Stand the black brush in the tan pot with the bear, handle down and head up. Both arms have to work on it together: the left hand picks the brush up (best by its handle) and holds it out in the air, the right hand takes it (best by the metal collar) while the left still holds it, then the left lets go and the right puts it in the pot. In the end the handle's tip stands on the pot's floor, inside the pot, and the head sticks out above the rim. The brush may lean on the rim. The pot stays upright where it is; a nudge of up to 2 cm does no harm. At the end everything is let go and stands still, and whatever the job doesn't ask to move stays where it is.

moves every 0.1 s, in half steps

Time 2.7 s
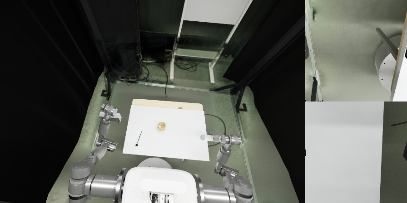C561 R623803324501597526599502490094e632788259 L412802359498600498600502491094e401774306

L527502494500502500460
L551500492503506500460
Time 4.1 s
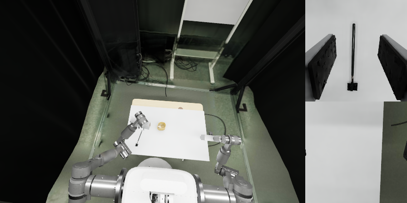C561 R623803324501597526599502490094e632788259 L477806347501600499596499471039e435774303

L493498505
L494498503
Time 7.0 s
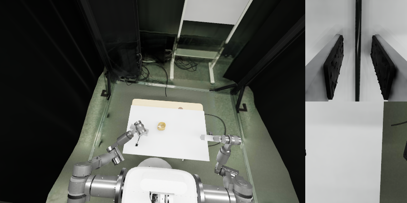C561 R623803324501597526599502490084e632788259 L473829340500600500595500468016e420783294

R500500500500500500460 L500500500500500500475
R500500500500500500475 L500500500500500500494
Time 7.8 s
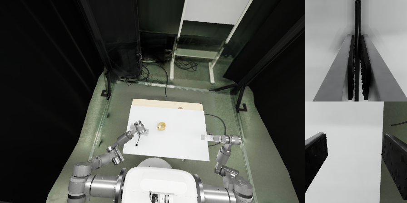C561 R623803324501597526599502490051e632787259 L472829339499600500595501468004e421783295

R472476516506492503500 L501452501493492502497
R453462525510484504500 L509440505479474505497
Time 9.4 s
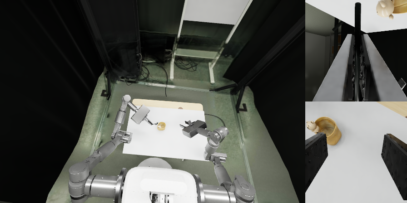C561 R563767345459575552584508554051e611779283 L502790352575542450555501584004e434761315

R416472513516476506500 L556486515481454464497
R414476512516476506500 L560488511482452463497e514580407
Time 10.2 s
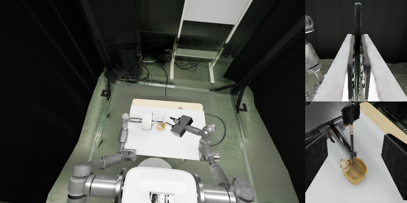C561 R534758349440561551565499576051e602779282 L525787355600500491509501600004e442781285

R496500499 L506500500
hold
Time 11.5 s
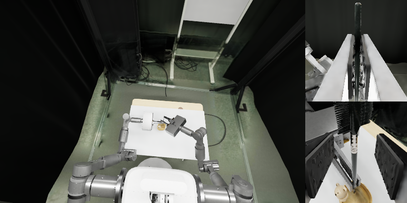C561 R524769357433546558565499576038e601789264 L526787355600500491509501600004e442781285

hold
R500500500500500500463
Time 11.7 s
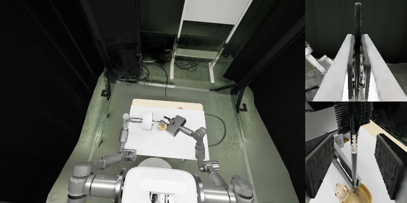C561 R524769357433546558565499576038e601789264 L526787355600500491509501600004e442781285

R500500500500500500463
R500500500500500500484
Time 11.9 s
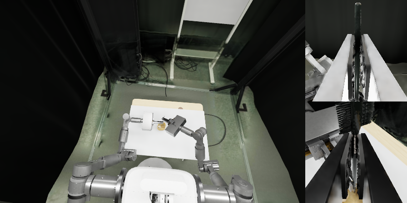C561 R524769357433546558565499576004e601789264 L526787355600500491509501600004e442781285

hold
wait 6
L499500499499500501539
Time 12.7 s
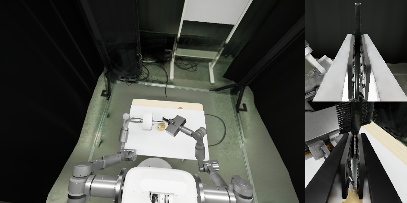C561 R524769357433546558565499576004e601789264 L526787355600500492508501600012e442781285

L499500499500500500539
L477498501500500500522e456516501
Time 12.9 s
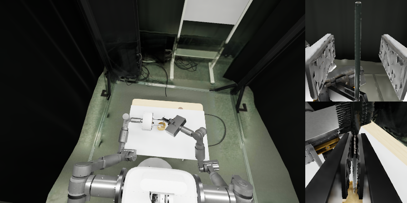C561 R524769357433546558565499576004e601789264 L525787355600500491509501600042e440782285

L455496505e432522504
R502518504499500499497 L415494507
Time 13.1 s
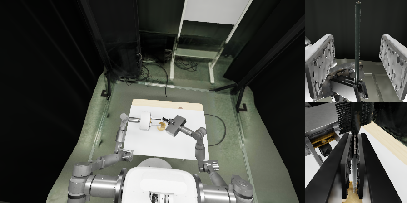C561 R524769357433546558565499576004e601789264 L521787356600500491509501600043e435783286

R503538511496500499497 L387488509
R500562521484500497497 L383490510
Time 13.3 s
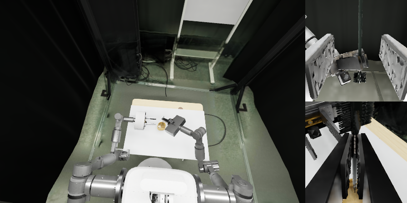C561 R524773358433547557565500576004e601790263 L509786357600500491509501600043e427785286

R497578530474500493497 L390490509e414506509
R497582527474500493497 L421492507e430504507
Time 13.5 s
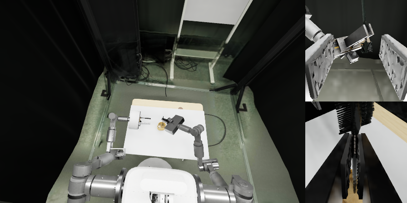C561 R524785362435556551565507576004e600789266 L495784358600500492508501600043e418786287

R493580523476500494497 L451498504
R492570515480500495497 L479498503
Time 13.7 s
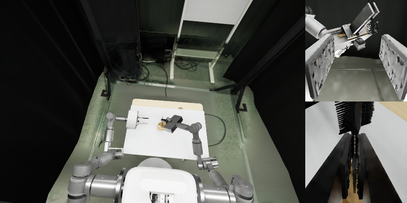C561 R523794363436562545565513575004e599787268 L491784358600500492508501600043e414786288

R493556510484500497497 L494498500
R496538504491500498497
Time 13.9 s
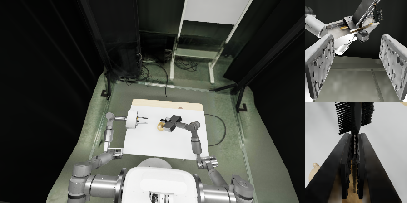C561 R522800364437565542565516574004e598787269 L491784358600500492508501600043e414786288

R497522503496500499497
R499510501
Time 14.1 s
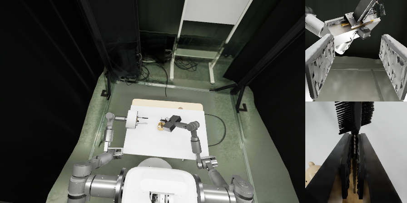C561 R522801365437566541565517574004e598787269 L491784358600500492508501600043e413786288

Le489502498
Le489502498
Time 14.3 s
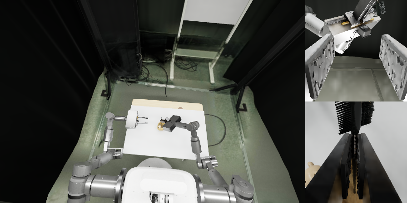C561 R522801365437566541565517574004e598787269 L491783359600500492508501600043e413786288

hold
hold
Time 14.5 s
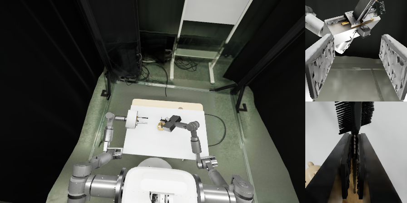C561 R522801365437566541565517574004e598787269 L491783359600500492508501600043e412786288

hold
R500498500500500500540
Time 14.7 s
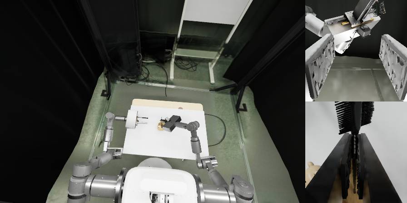C561 R522801365437566541565517574013e598787269 L491783358600500492508501600043e412786288

R501500499500500500540
R510488492500500500536
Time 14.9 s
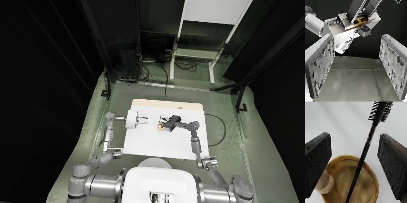C561 R522801364437566541565517574049e598787270 L491784358600500492508501600043e412786288

R521476486500500500514
R544452472
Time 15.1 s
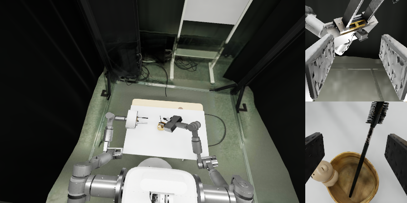C561 R525797362437566540565517574057e600787270 L491784358600500492508501600043e412786288

R562430461
R565422461
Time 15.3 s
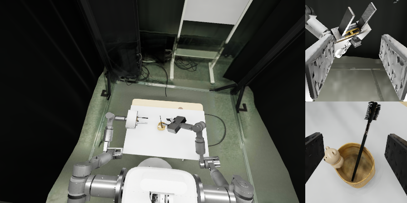C561 R532789357437566540565517574057e604787271 L491784358600500492508501600043e412786288

R563420463
R545442474
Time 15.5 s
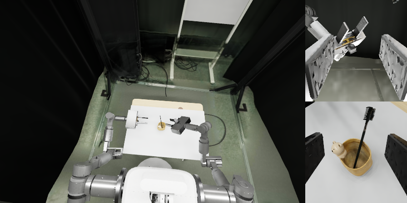C561 R538781354437566541565517574057e607785273 L491784358600500492508501600043e412786288

R528464484
R512484492
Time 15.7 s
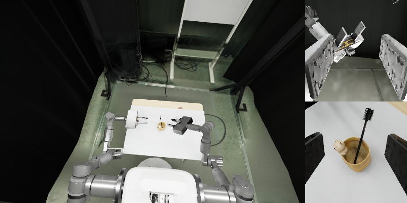C561 R540778353437566541565517574057e608785274 L491784358600500492508501600043e412786288

R503496500
hold
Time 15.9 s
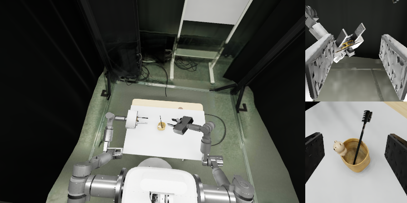C561 R540777353437566541565517574057e608785274 L491784358600500492508501600043e412786288

hold
hold
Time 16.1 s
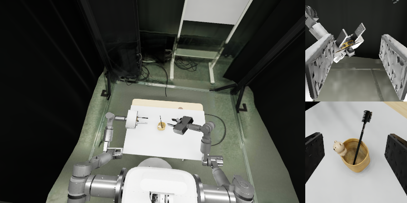C561 R540777353437566541565517574057e608785274 L491784358600500492508501600043e412786288

hold
hold
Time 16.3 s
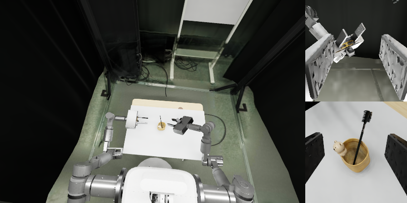C561 R540777353437566541565517574057e608785274 L491784358600500492508501600043e412786288

hold
hold
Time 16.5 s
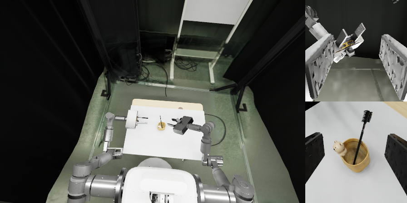C561 R540777353437566541565517574057e608785274 L491784358600500492508501600043e412786288

hold
hold
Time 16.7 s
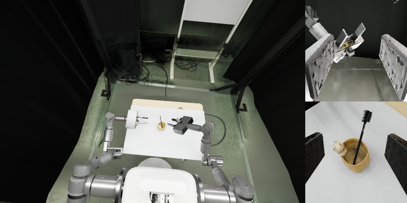C561 R540777353437566541565517574057e608785274 L491784358600500492508501600043e412786288

hold
hold
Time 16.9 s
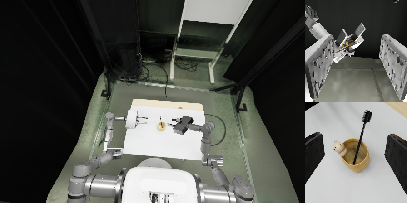C561 R540777353437566541565517574057e608785274 L491784358600500492508501600043e412786288

done
